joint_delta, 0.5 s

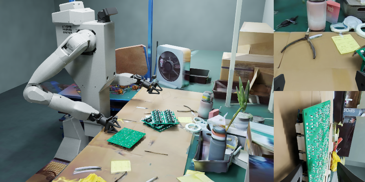R joints 43 -31 20 113 59 -37 -21, 299 -262 36, 95 -19 -25, 25 -5 97, 44. L joints -30 2 2 -125 4 26 0, 451 231 161, 93 -1 -36, 0 -100 3, 89. Camera 949 -1727 898, -31 89 -34, 94 33 0

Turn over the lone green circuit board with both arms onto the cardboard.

R491499500500497502510499 L500500500500500500500499
